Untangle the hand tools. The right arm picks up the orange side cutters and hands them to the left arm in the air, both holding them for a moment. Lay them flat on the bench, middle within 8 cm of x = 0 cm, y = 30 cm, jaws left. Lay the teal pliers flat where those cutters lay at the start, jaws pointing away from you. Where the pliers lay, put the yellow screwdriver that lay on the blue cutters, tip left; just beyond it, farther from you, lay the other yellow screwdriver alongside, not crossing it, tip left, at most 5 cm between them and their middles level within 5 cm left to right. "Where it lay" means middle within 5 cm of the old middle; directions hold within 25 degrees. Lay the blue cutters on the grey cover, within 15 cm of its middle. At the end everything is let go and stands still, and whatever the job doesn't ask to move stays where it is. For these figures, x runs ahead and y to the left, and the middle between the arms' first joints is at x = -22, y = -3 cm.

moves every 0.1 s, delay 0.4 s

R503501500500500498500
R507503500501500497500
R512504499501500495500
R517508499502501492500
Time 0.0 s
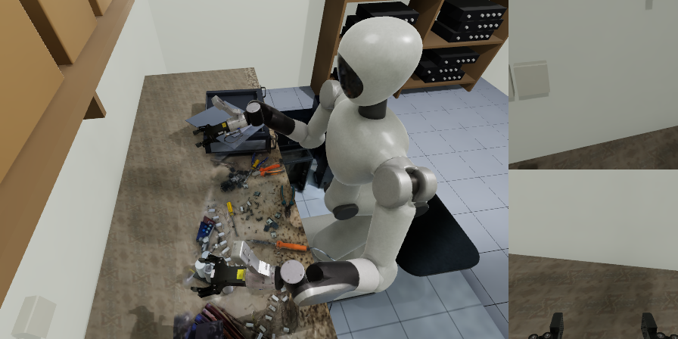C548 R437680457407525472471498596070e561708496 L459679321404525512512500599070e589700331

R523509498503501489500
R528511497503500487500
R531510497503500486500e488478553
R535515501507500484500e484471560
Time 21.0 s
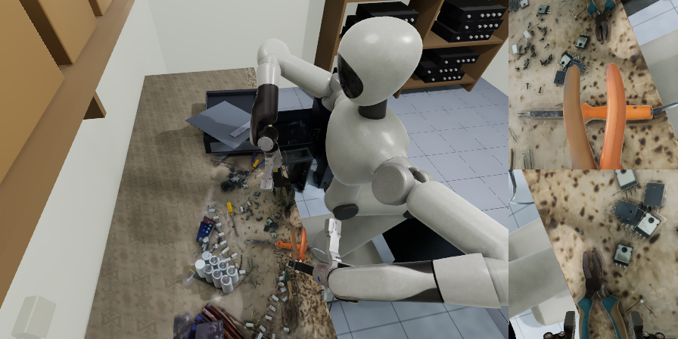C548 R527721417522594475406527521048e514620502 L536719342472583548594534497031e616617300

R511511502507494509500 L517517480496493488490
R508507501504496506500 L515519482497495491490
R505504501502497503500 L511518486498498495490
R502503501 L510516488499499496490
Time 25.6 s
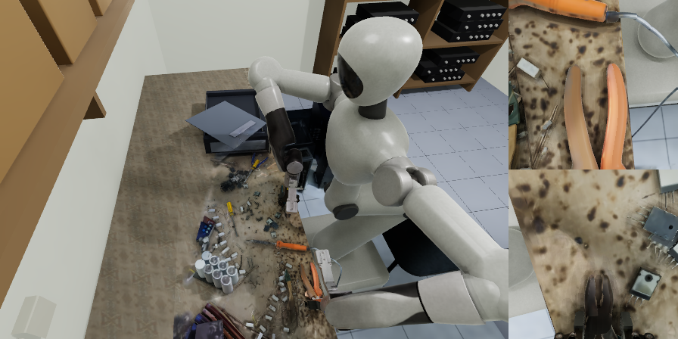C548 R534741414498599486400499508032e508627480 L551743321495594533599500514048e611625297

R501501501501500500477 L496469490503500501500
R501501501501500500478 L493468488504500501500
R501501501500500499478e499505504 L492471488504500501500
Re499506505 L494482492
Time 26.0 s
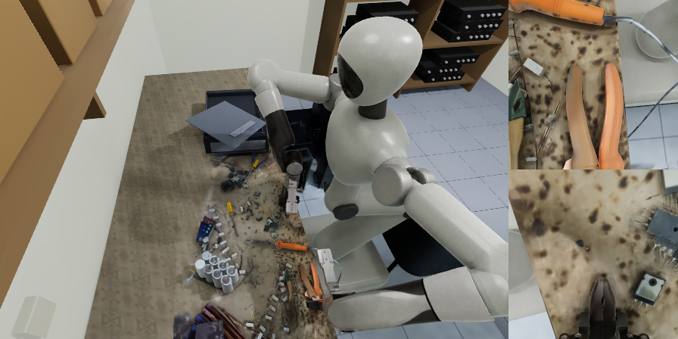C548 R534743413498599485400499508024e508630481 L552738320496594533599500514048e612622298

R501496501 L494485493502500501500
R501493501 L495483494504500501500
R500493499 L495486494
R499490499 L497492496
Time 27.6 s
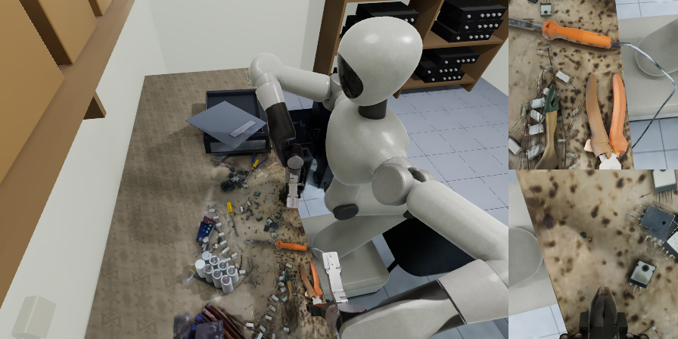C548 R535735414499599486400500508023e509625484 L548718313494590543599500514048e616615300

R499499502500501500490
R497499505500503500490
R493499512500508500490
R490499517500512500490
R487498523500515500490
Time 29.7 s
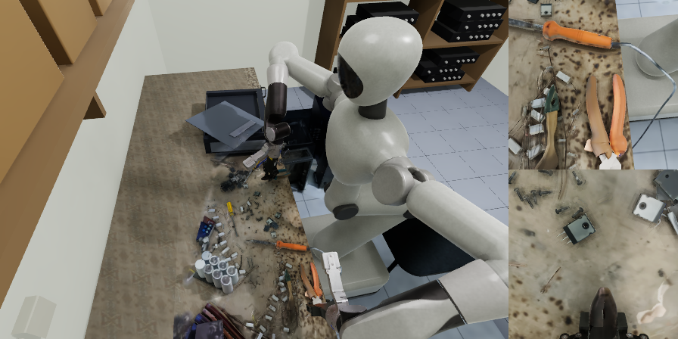C548 R513734452488599492445500584023e526632527 L548718313494590543599500514048e616615300

R496509511500506500490
R498509507500504499490
R499509504
R500508503500501500490
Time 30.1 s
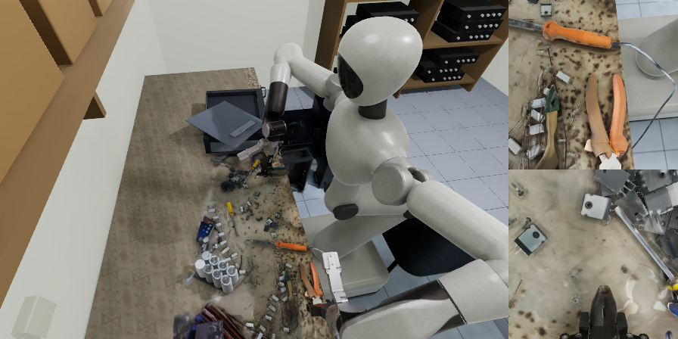C548 R509736458487599494458500591023e531636532 L548718313494590543599500514048e616615300

R500508503501502500490e501509501
R501508502e501510501
R501509501
R501506500
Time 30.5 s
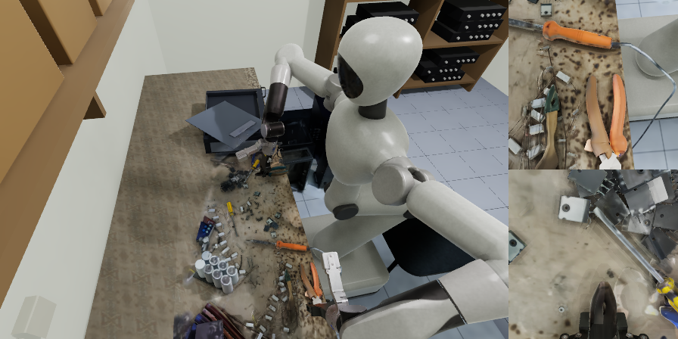C548 R508739461487599494463500593023e532637533 L548718313494590543599500514048e616615300

R501502500
hold
hold
R501500500500499500514
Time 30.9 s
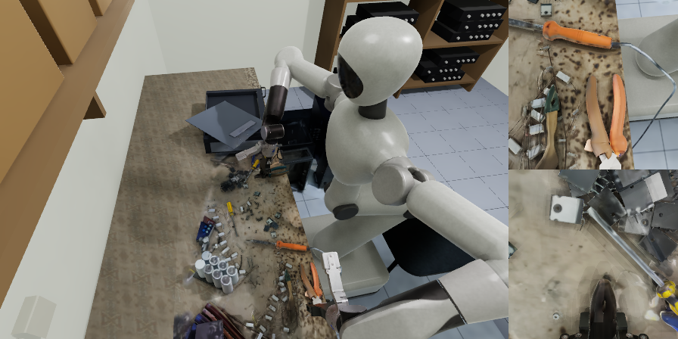C548 R508742461487599496465499594023e532640533 L548718313494590543599500514048e616615300

R501500500500499500511
R501500500500500500509
hold
hold
hold
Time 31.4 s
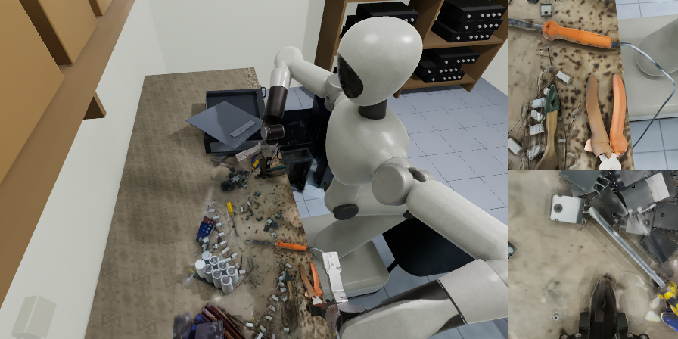C548 R508742461487599496464499593028e532640533 L548718313494590543599500514048e616615300

hold
R500496500
R499492500
R497487501500497500500
R496484501500495500500
R493484502500492499500
R491485504501489499500
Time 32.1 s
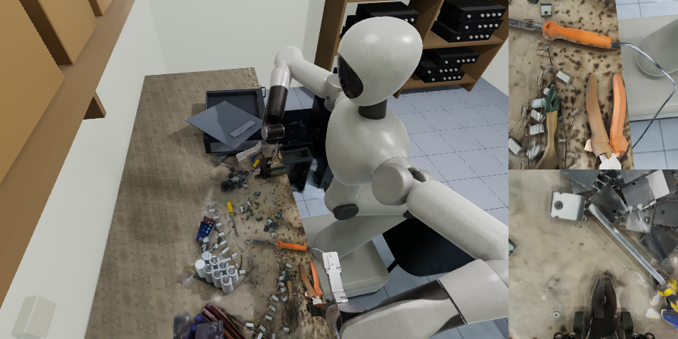C548 R508742461487599496464499593033e532640533 L548718313493590543599500514048e616615300

R487490506501486499500
R487494506501484499500
R487495507502484499500
R487496507502484498500
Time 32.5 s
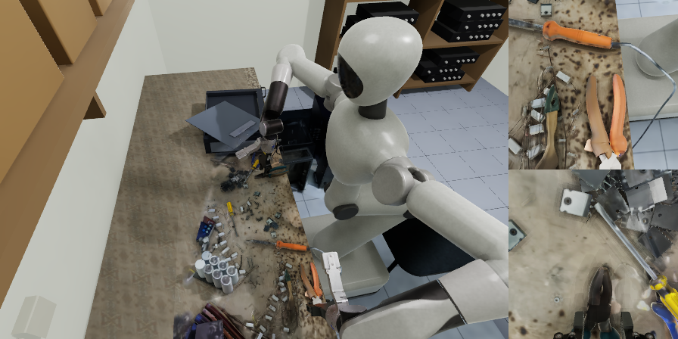C548 R508736462489599495455499589033e534637535 L548718313493590543599500514048e616615300

R487496506502483498500
R487496506502483498500
R493498503501491499500
R494498503501493499500
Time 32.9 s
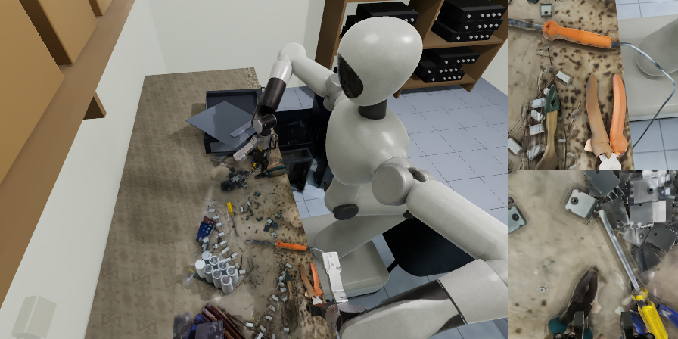C548 R503734465493600496434499576033e534636535 L548718313493590543599500514048e616615300

R494498504502490499500
R493498504502490499500e494489494
R497499501500494499500e494485494
R493497503501494500500
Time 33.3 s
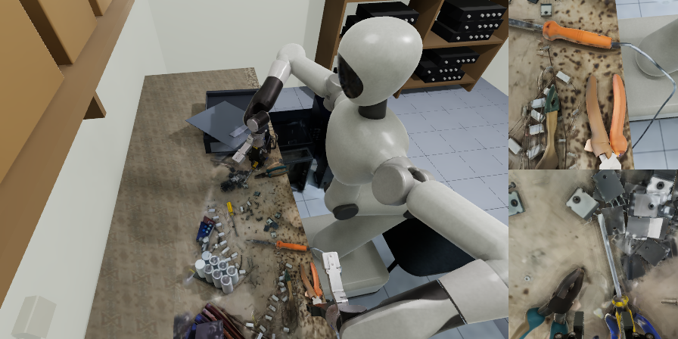C548 R500733468496600497421499561033e533636534 L548718313493590543599500514048e616615300

R492497504501491500500
R494498502501493499500
R496498502501495499500e495485492
R496498502501495500500e495484492
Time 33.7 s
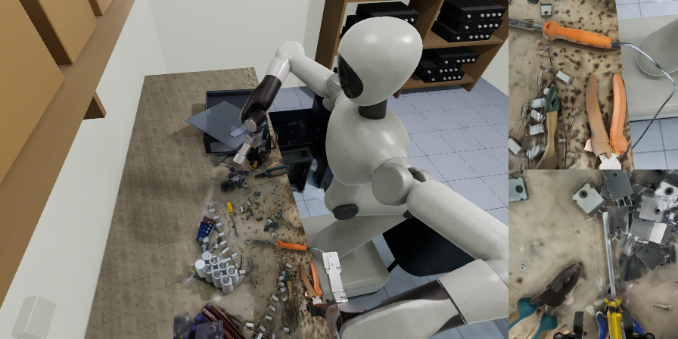C548 R498732469498600498414500551033e532633533 L548718313493590543599500514048e616615300

R495497502501497501500
R497499500
hold
hold
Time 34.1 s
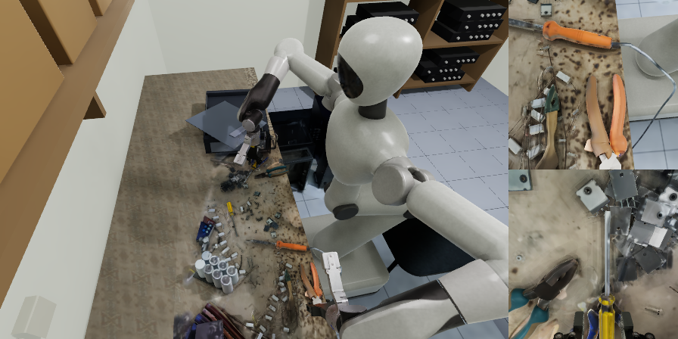C548 R497732470500600499410501543033e531630531 L548718313493590543599501514048e616615300

hold
R500505500
R500510501
R501518503
R500523503
R501521503
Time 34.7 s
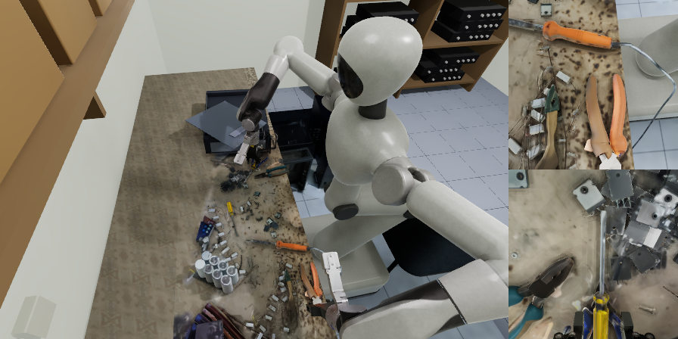C548 R495732470499600500409500541033e530628530 L548718313493590543599501514048e616615300

R502517502
R501511501
R501507500
R500503500500500500468
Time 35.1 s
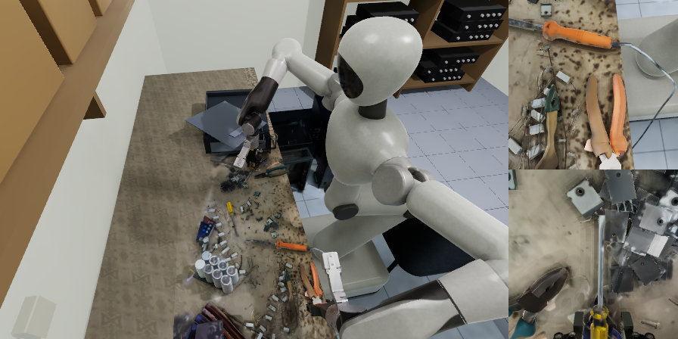C548 R495739471499600499409499541033e528630529 L548718313493590543599501514048e616615300

R500501500500500500468
R500501500500500500480
R500501500500500500486
R500500500500500500486
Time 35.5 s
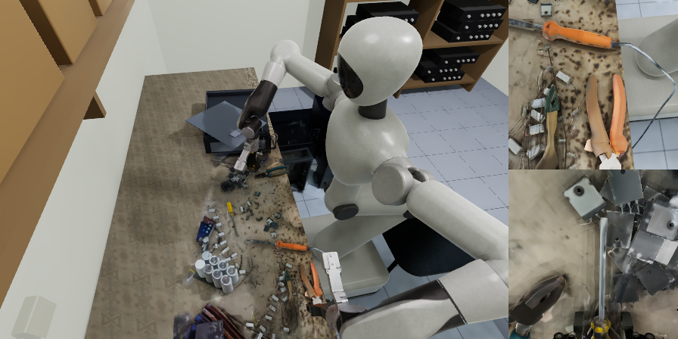C548 R495743471499600500409500541027e527631528 L548718313493590543599501514048e616615300

R500500500500500500486
R500496500
R500492500
R500484500
R499478500
R498481499
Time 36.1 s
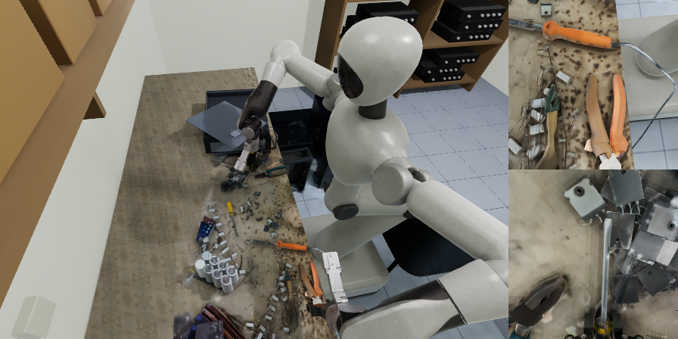C548 R495743471499600500409500541016e527631528 L548718313493590543599501514048e616615300

R498486499
R499492499
R499496499
hold
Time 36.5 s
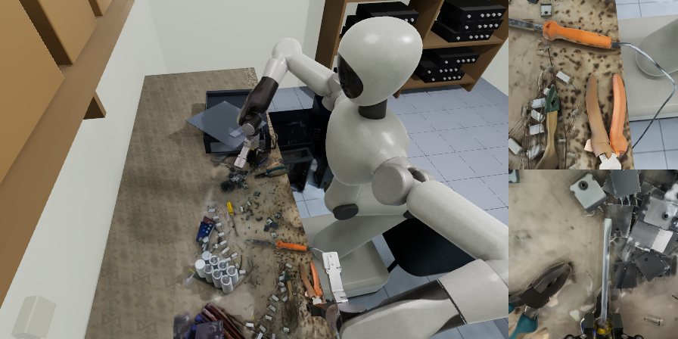C548 R496737471500600500409500541016e529629529 L548718313493590543599501514048e616615300

hold
hold
hold
hold
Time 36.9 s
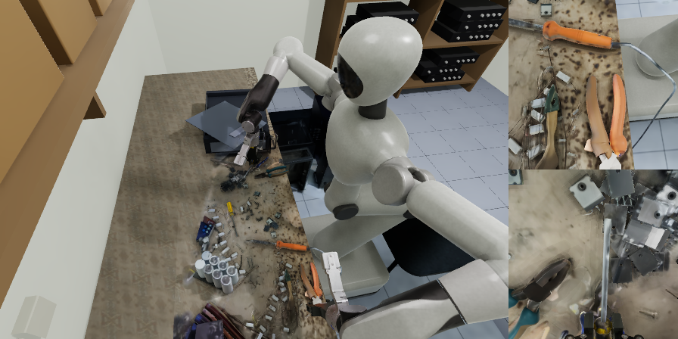C548 R496735471500600500409500541016e530628530 L548718313493590543599501514048e616615300

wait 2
R504499496500499500490
R508499492500497500490
R516499484500493500490
R523499478500490500490
R527499474500489499490
R527500474500489499490
R525500476500490500490
R526500476500490500490e485491479
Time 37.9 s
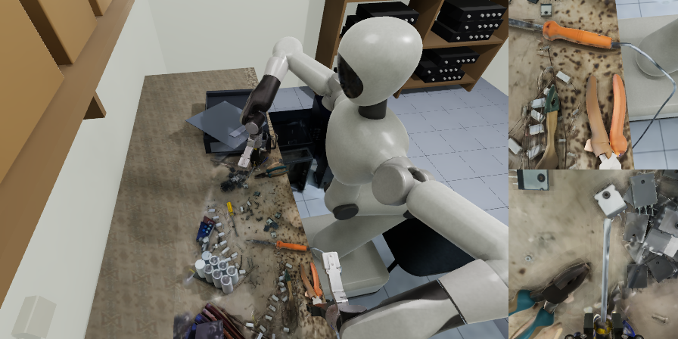C548 R499734468499600500407499537016e529628529 L548718313493590543599501514048e616615300

R527501475500489500490e483489474
R524500477501489500490
R525501476501489500490
R526502474500489500490
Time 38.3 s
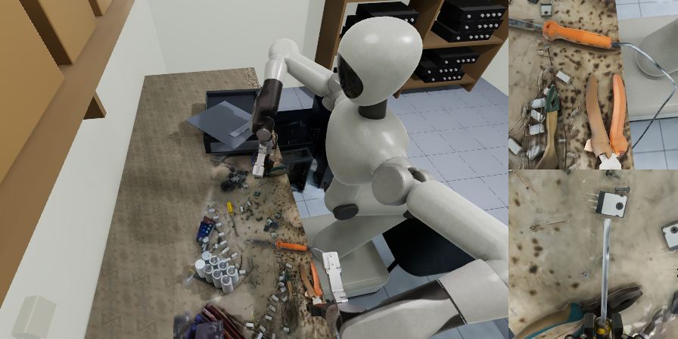C548 R511733456500600499402500522016e524628524 L548718313493590543599501514048e616615300

R528503474500489500490e484493464
R527505475500489500490e484491459
R524506478501489500490
R520506482501491500490
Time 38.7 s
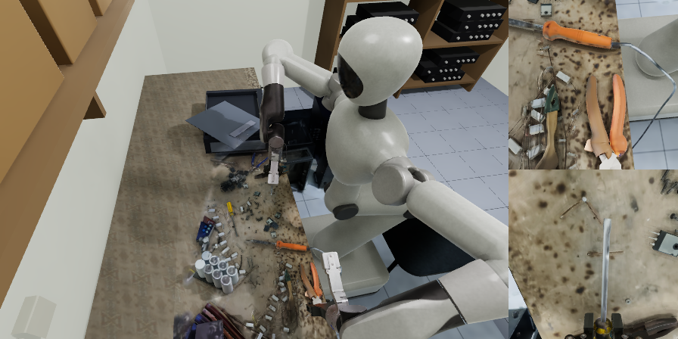C548 R521733447499600500400499507016e518625513 L548718313493590543599501514048e616615300

R517508484500493500490
R513510488500495500490e494501474
R511510491500496499490e495499477
R505507495501497500490
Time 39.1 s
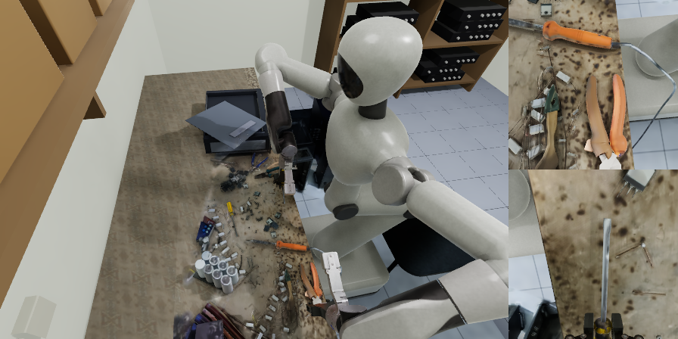C548 R531735437499600500400499493016e512623499 L548718313493590543599501514048e616615300

R503508497
R502509498
R502509500
R501508499
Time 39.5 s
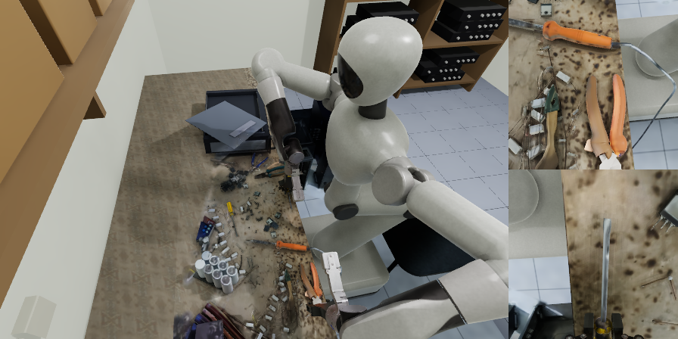C548 R536738432500600500401500486016e510624491 L548718313493590543599501514048e616615300

R501506499500499500490
R500506500
R501507501
R501506500
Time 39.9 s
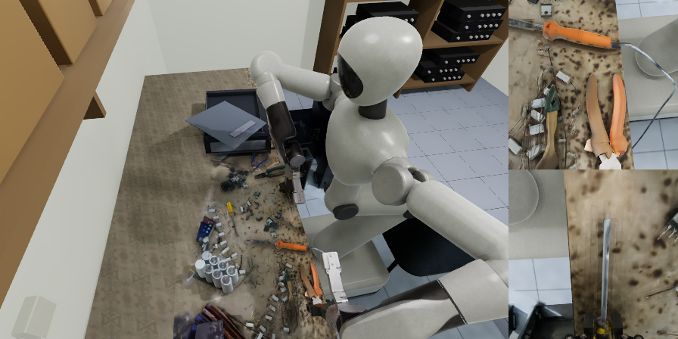C548 R537741431500600500401500485016e509626488 L548718313493590543599501514048e616615300

R500503500
hold
hold
hold
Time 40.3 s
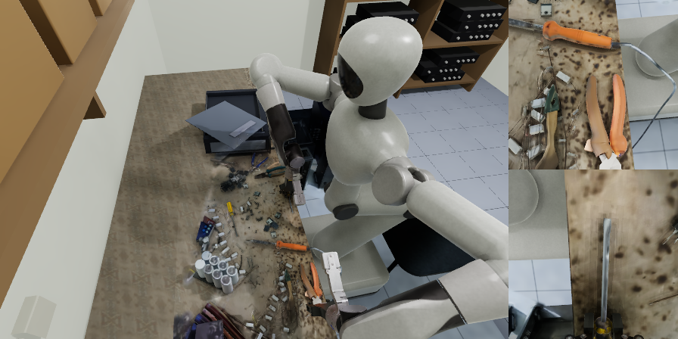C548 R537743431500600500401500484016e509628487 L548718313493590543599501514048e616615300

R500501500500500500514
R500501500500500500514
R500500500500500500511
hold
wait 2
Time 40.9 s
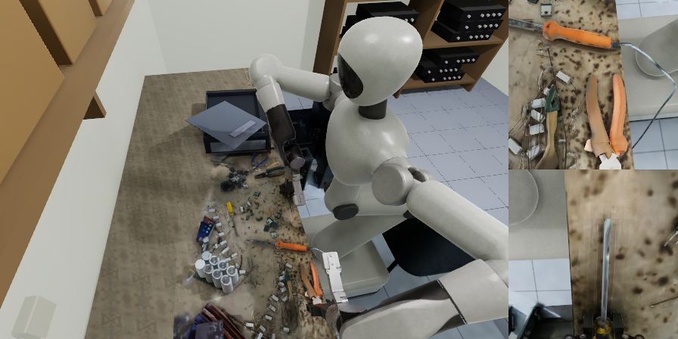C548 R537743431500600500401500484021e509628487 L548718313493590543599501514048e616615300

hold
R500496500
R500491500
R493485498
R487482496
R474484493499499501500
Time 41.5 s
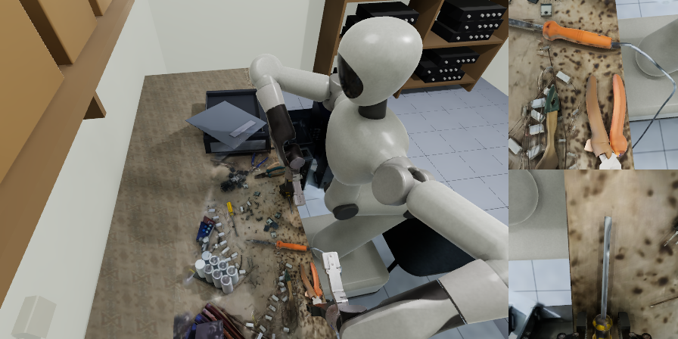C548 R537743431500600500401500484028e509628487 L548718313493590543599501514048e616615300

R467486491
R474490494499500501500
R473494493498499501500e503487497
R468497492e503488494
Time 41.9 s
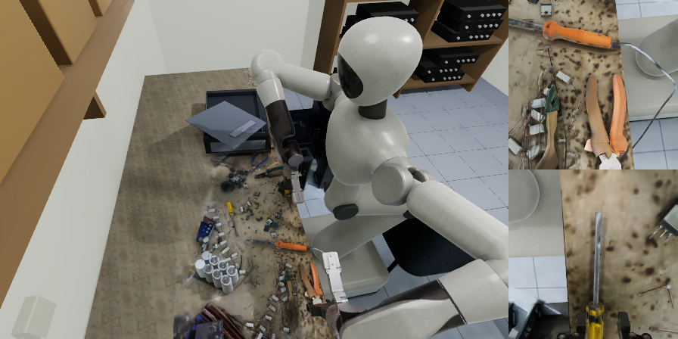C548 R534738431501600500401501483028e510624489 L548718313493590543599501514048e616615300

R461497492500499501500
R463498491
R463498491499499501500
R463498491
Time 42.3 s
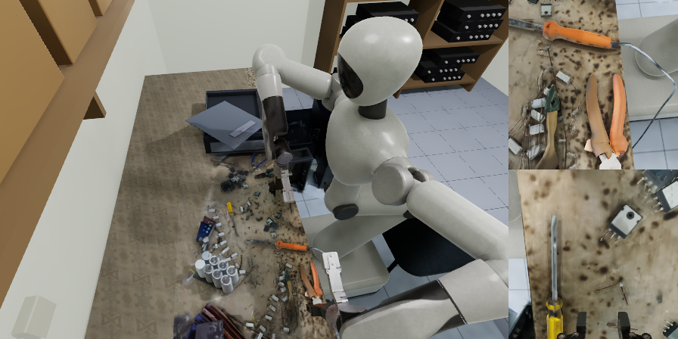C548 R523735427501600498402501481028e511620489 L548718313493590543599501514048e616615300

R477499496e498505500
R477499495500499501500e497508500
R473499492499498499500
R465498490
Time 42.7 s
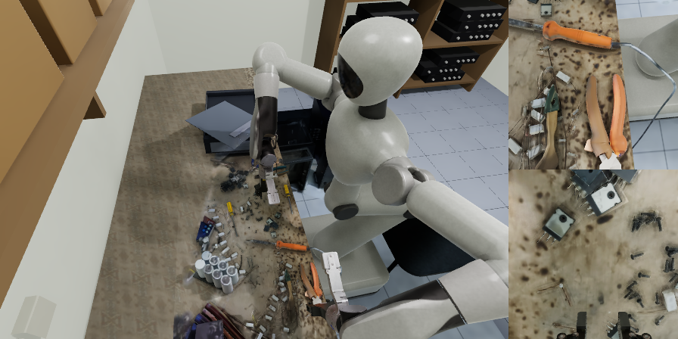C548 R510734424501600497402500479028e511617486 L548718313493590543599501514048e616615300

R478499495
R478499495500499500500e497511499
R472499493499498499500e496515497
R469500491
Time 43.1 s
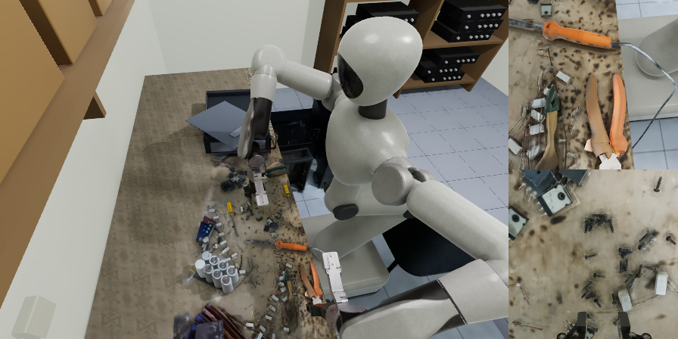C548 R497733421501600496403500477028e510619484 L548718313493590543599501514048e616615300

R479500494
R484500496500499500500
R484500496e498510497
R484500496e497511499
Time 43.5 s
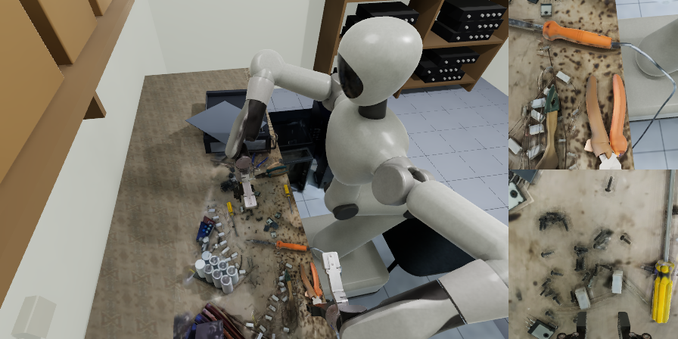C548 R486732418501600496403500475028e510622482 L548718313493590543599501514048e616615300

R489501496499500500500
R491500497
R493500498
R494500498
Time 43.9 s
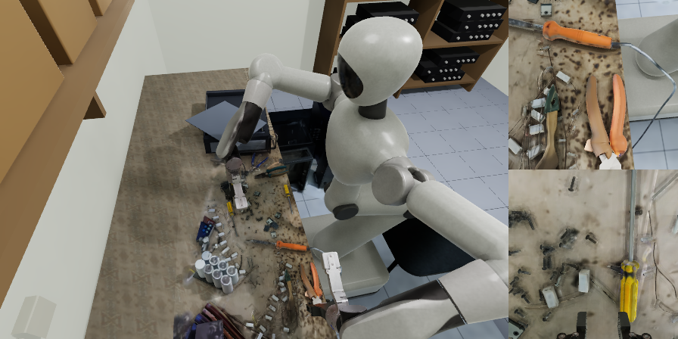C548 R478732416501600496403500474028e509624479 L548718313493590543599501514048e616615300

R494500499
R493500499e499508500
R493501499500499500500e498509500
R497501498
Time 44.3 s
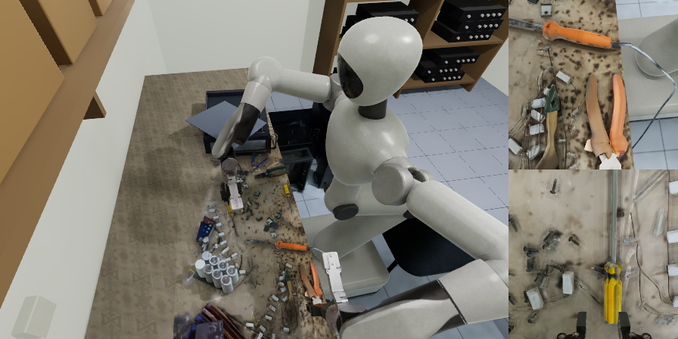C548 R475732415501600495403499474028e508626478 L548718313493590543599501514048e616615300

hold
hold
hold
hold
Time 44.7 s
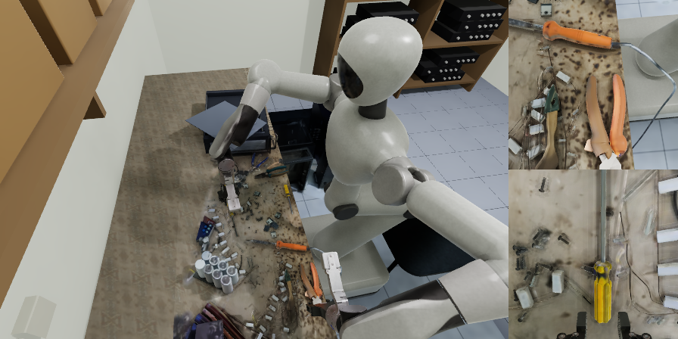C548 R472732414501600495404499473028e508628477 L548718313493590543599501514048e616615300

R500503499499500499500
R500506498
R500507498499500499500
R500507498
R500508498498500500500
R500508498
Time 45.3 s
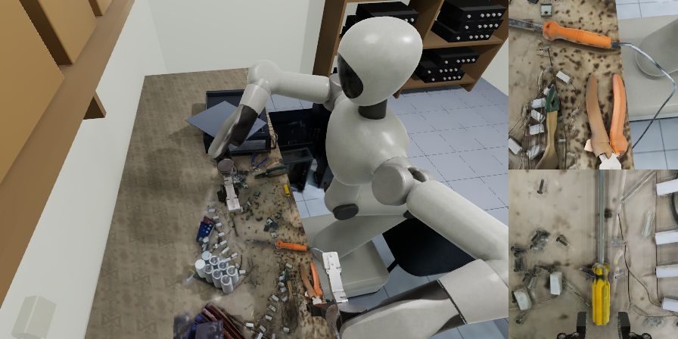C548 R472733414501600494404500473028e508629477 L548718313493590543599501514048e616615300

R501506500
R500505500
R499506500
R499508500
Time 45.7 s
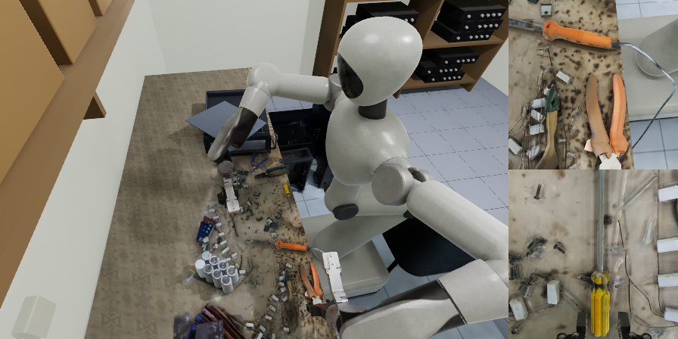C548 R472736413502600492404500473028e508631477 L548718313493590543599501514048e616615300

R500508500
R500508500
R500508500499499500500e499510502
R500507501e499509503
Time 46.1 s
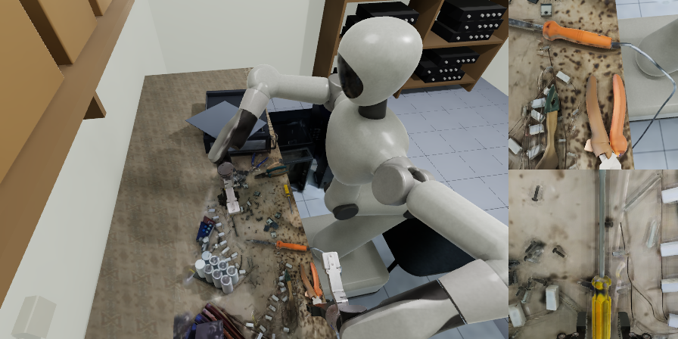C548 R472738413502600492404500473028e508633477 L548718313493590543599501514048e616615300

R501506501
R499504501
R499504500
R499505500
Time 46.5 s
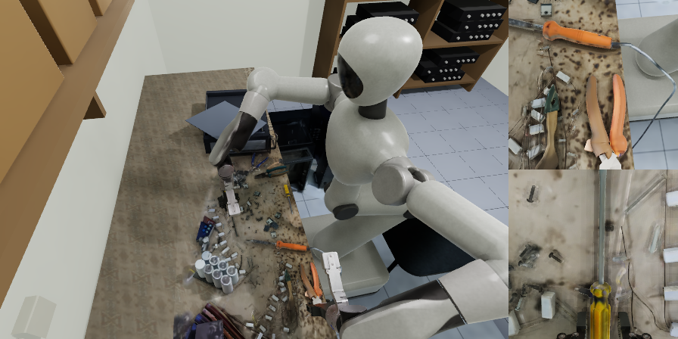C548 R472741412502600491404499472028e507635476 L548718313493590543599501514048e616615300

R500506500
R500506501
R500505501
R499505501
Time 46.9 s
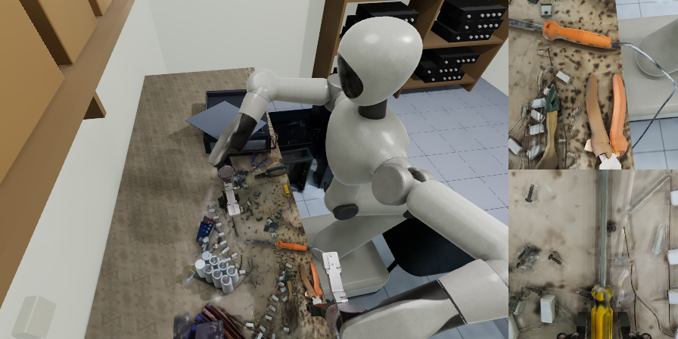C548 R472743413502600491404500472028e507637477 L548718313493590543599501514048e616615300

R500500500
R500500500
hold
hold
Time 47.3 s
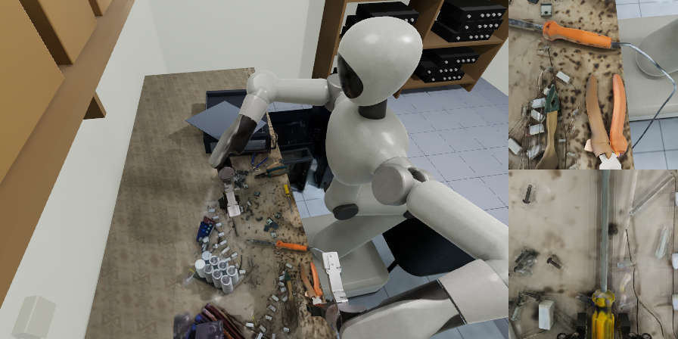C548 R472744413502600491404500472028e507638476 L548718313493590543599501514048e616615300

hold
R500499501
R500499501500500500473
R499500501500500500473
R499500501500500500484
R500499500500500500485
R500500500500500500485
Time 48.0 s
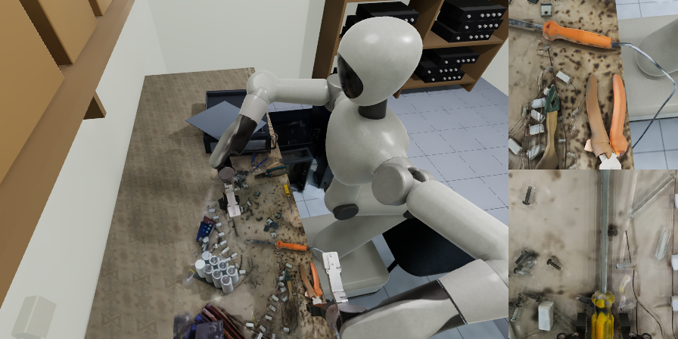C548 R472744412502600491404500472028e507638476 L548718313493590543599501514048e616615300

R500495500
R500491500
R500484499
R500479499
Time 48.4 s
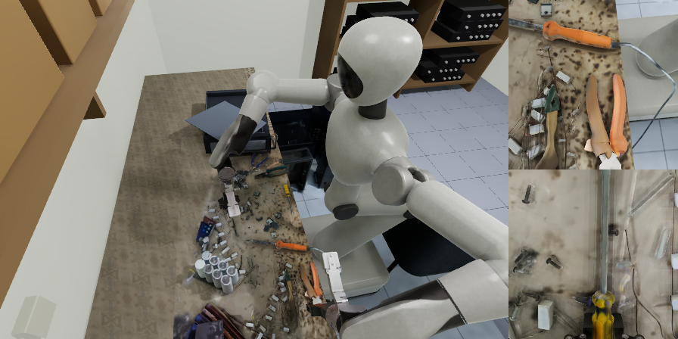C548 R472744412502600491404500472017e507638476 L548718313493590543599501514048e616615300

R499481499
R499486499
R500492498
R500496498
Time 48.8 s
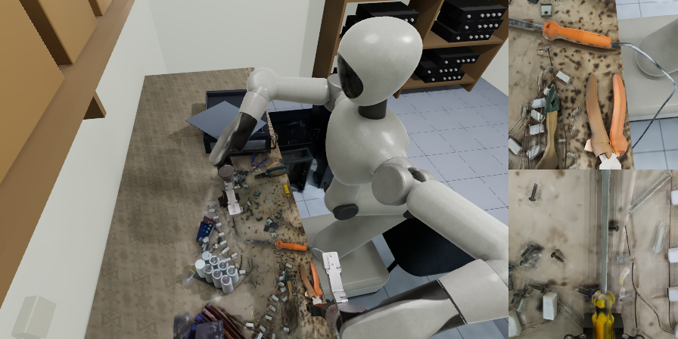C548 R472741413502600491404500472017e507636477 L548718313493590543599501514048e616615300

hold
hold
hold
hold
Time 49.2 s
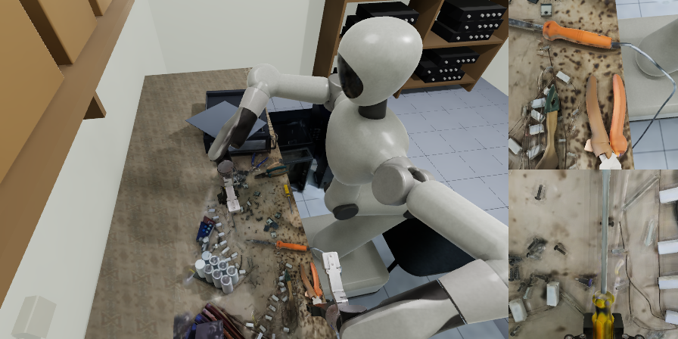C548 R472736413502600491404499472017e508632478 L548718313493590543599501514048e616615300

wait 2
R506500503
R511499506
R520498512500502500490
R527497516
R520497512
R520497512499501500490
R526497515499502500490
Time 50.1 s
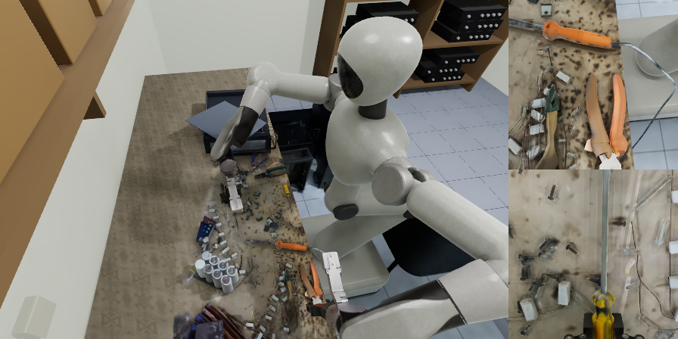C548 R476735414502600491404500472017e508631481 L548718313493590543599501514048e616615300

R531497518500502499490
R518497510
R518498510500501500490e504504519
R525499515500502501490e506506525
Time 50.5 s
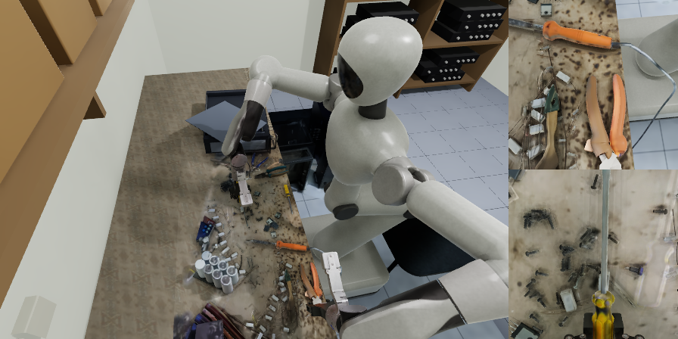C548 R484734419502600491403499474017e509630489 L548718313493590543599501514048e616615300

R533500518
R521500511
R520501511499502500490
R526502515
